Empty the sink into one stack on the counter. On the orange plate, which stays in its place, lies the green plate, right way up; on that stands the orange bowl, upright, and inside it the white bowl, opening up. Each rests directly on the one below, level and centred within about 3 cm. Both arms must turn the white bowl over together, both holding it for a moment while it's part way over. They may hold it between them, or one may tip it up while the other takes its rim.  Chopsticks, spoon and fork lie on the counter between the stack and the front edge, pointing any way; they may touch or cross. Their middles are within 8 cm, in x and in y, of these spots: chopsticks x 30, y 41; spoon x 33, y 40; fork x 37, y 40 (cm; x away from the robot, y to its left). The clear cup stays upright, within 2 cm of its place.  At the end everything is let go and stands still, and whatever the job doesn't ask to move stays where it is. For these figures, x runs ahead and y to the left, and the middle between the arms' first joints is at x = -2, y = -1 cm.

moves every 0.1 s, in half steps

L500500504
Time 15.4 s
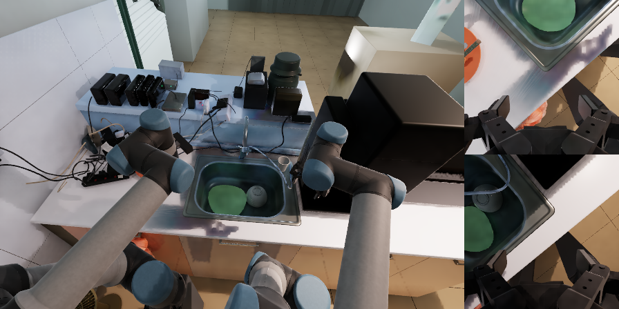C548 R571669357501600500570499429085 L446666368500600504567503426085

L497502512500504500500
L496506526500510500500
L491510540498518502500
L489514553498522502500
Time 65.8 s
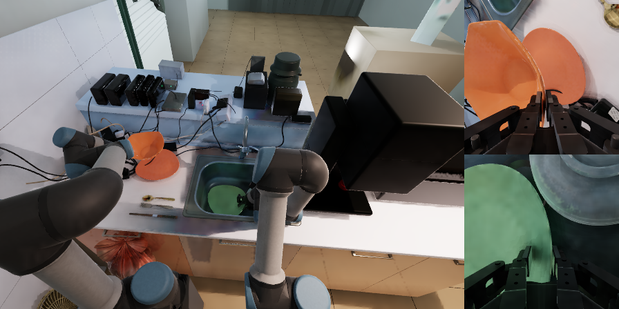C548 R518780399467593515585537461023 L378692419538582542446557439005

R500450498
R502430498498500500478
R496410504502502504479
R489406509505504510482
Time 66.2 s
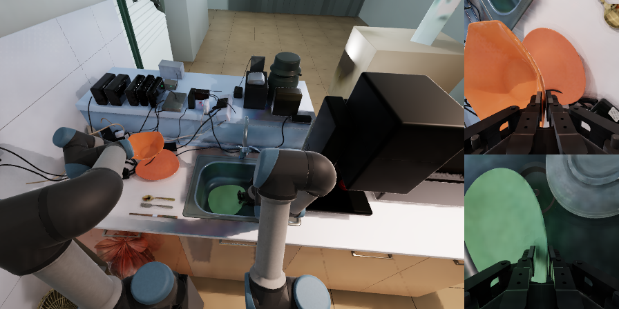C548 R518768399465593515584538461013 L378692419538582542446557439005

R483404513509506515485
R485404513507508514488
R485402513507508514491
R487402513507508514493
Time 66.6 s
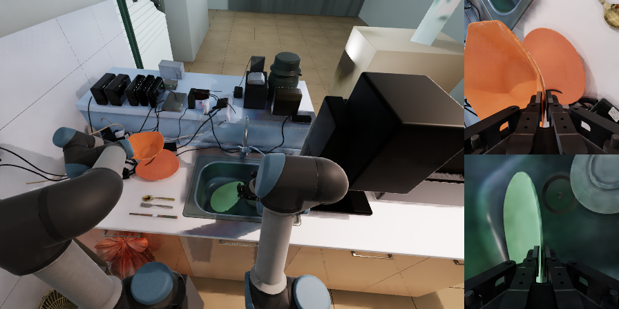C548 R514752401458588521578547459005 L378692419538582542446557439005

R490412505513512519494
R494422498518516525495
R497430492522518529495
R499430492522518529495
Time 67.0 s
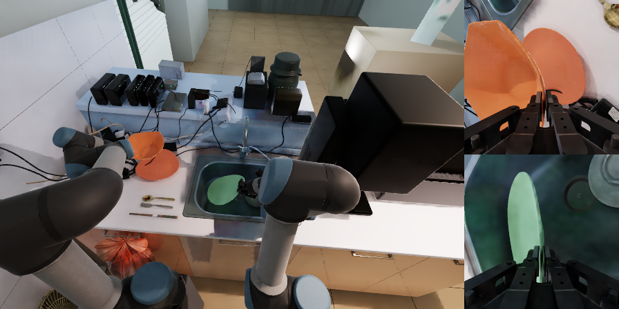C548 R513740400449580532568560458005 L378692419538582542446557439005

R496428494522518527495
R499428492522518527495
R496428494522518529495
R499428492522518529495
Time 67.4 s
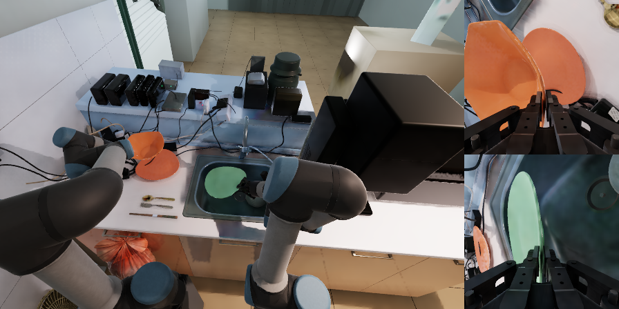C548 R512726398440562550549578461005 L378692419538582542446557439005

R497428492522518529495
R499430490522518527495
R500456494515512519495
R502482498505504508495
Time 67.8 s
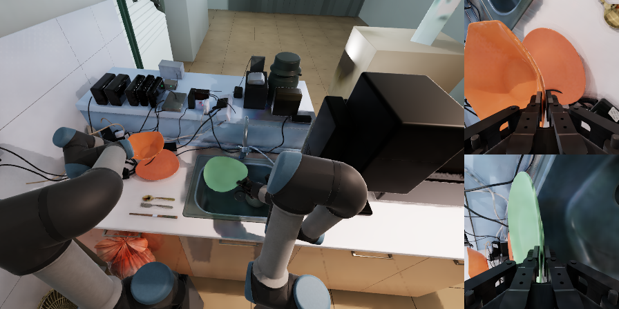C548 R511716396437547562533588467005 L378692419538582542446557439005

hold
hold
R502496504
R502496504
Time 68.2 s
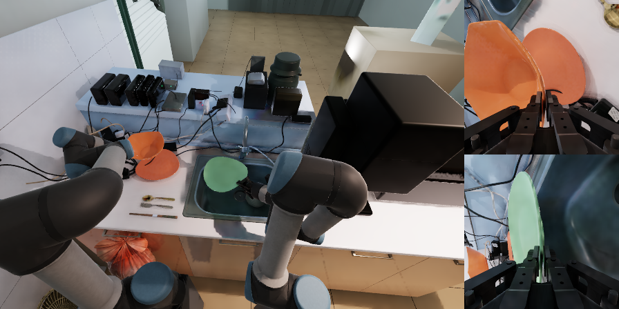C548 R511716397436547561533588467005 L378692419538582542446557439005

R502496502
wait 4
R494502508
R472506524500496500495
R441512550500492498495
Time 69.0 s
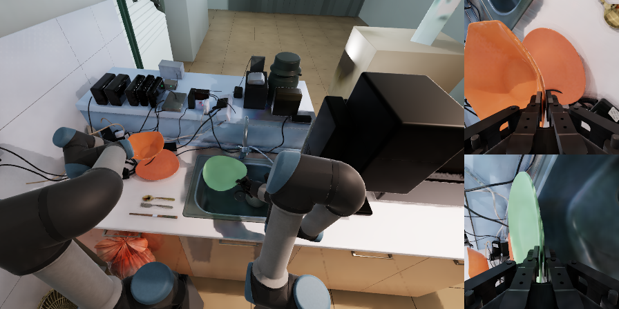C548 R509716399436547561534588468005 L378692419538582542446557439005

R401518572500486498495
R360522583500484498495
R320524583500480500495
R285522571500480500495
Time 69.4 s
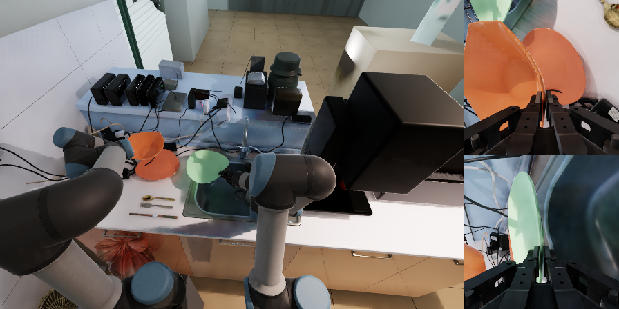C548 R483719414430547554538588472005 L378692419538582542446557439005

R260522551502480502495
R250518526502482504495
R257516503502482506495
R283512484500484506495
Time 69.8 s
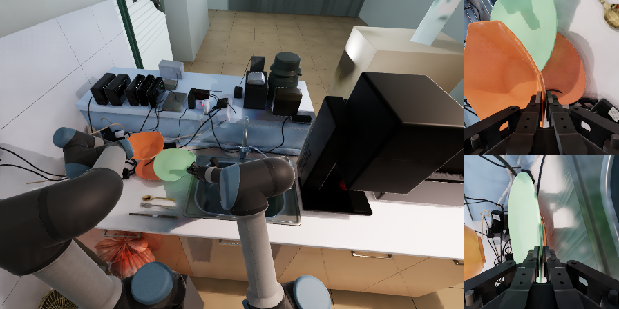C548 R440721419423544546538590478005 L378692419538582542446557439005

R325512473500488506495
R387510477500492504495
R449508487
R488508495
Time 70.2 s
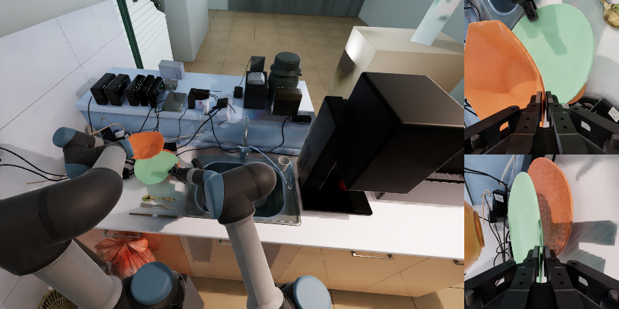C548 R421722416420542543537591480005 L378692419538582542446557439005

R498508498
R498508498
R498508498
R498508498
R500506498
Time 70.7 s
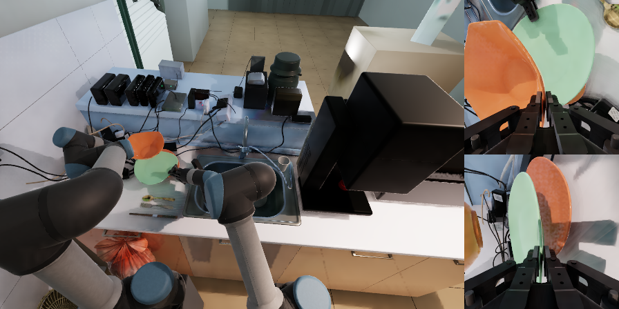C548 R421722416420542543537591480005 L378692419538582542446557439005

R500502500
hold
R499506510
R499512520
R498516530
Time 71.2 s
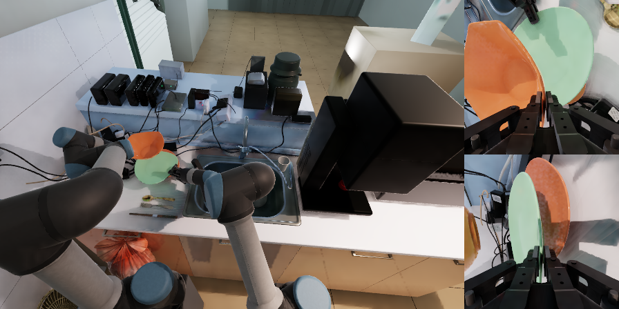C548 R421724417420542543537591480005 L378692419538582542446557439005

R500516532
R500516532
R502516532
R502516532
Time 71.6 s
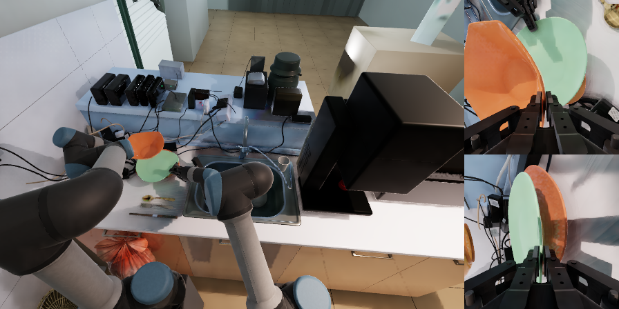C548 R420727423420542542537591480005 L378692419538582542446557439005

R502510524
R500512524
R502514524
R502514526
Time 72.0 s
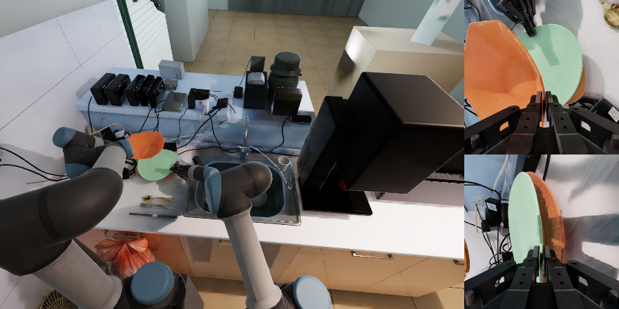C548 R420729426420542542537591480005 L378692419538582542446557439005

R503510516
R501508508
R504508504
R504506504
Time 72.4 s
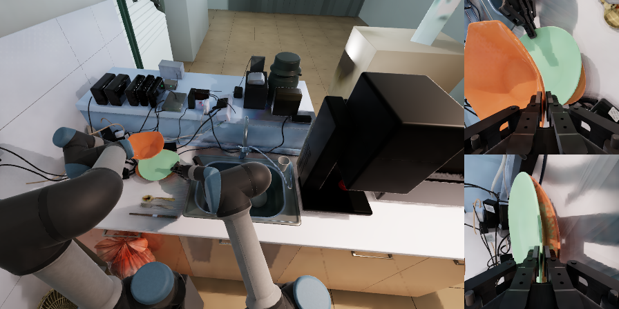C548 R420731428420542542537591480005 L378692419538582542446557439005

R502502504500502500514
R502502504500502500509
R502500502500500500509
hold
